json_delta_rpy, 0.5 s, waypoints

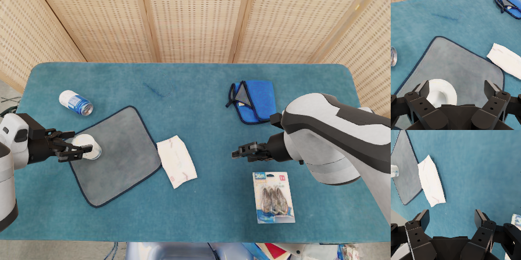R 443 -174 139, -2 63 -77, 2 -77 -63, 69. L 486 323 153, 41 -48 -77, -55 -81 21, 85. Camera 286 -21 773, 36 -1 -93, 0 -100 1

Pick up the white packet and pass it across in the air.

{"right": {"position": {"x": 54.9, "y": 59.8, "z": 23.2}, "rotation": {"roll": 21.3, "pitch": 0.4, "yaw": -0.3}, "grip": 0.73}, "left": {"position": {"x": 18.1, "y": -84.5, "z": -1.3}, "rotation": {"roll": 7.3, "pitch": 11.4, "yaw": 17.5}}}
